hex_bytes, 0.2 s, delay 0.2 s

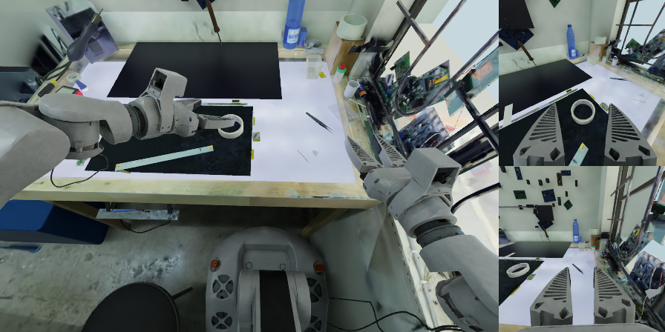R 278 398 295, -5 31 95, 100 0 5, 59. L -102 423 420, 49 58 65, 80 0 -60, 118. Camera 551, 0 87 49, 100 1 0

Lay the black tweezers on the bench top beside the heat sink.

7A27D797680A78B7FE7F580281280280080080000A
